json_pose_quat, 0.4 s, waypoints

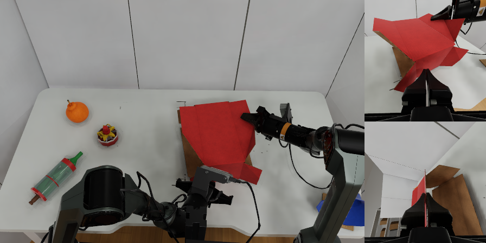R 427 -186 163, 60 75 -27, 4 -36 -93, 3. L 226 -69 116, 81 -35 -48, -37 -93 7, 0. Camera -235 9 980, 62 1 -79, 2 -100 0
{"right": {"position": [0.427, -0.186, 0.163], "rotation": [0.539, -0.780, 0.166, -0.272], "gripper": 0.003}, "left": {"position": [0.226, -0.069, 0.116], "rotation": [0.124, 0.847, -0.144, 0.497], "gripper": 0.000}}

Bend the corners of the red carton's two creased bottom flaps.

{"right": {"position": [0.434, -0.188, 0.163], "rotation": [0.534, -0.780, 0.169, -0.280], "gripper": 0.000}, "left": {"position": [0.197, -0.041, 0.121], "rotation": [0.145, 0.841, -0.248, 0.458]}}
